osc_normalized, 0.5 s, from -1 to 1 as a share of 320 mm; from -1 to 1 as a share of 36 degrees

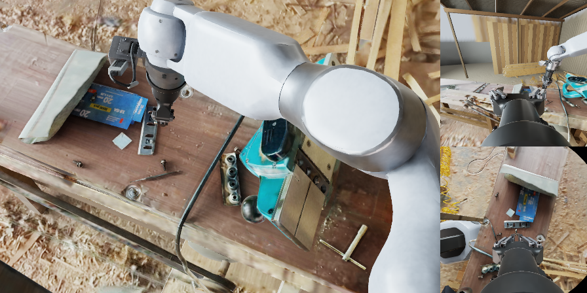R 621 36 57, 7 13 -99, 98 -19 5, 11. L 420 330 258, 93 -26 -25, -26 -96 0, 90. Camera 121 -26 941, 44 -4 -90, -10 -100 0

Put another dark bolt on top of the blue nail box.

[0.222, 0.229, -0.014, 0.211, -0.635, 0.663, 1.00, 0.000, 0.000, 0.000, 0.000, 0.000, 0.000, -1.00]
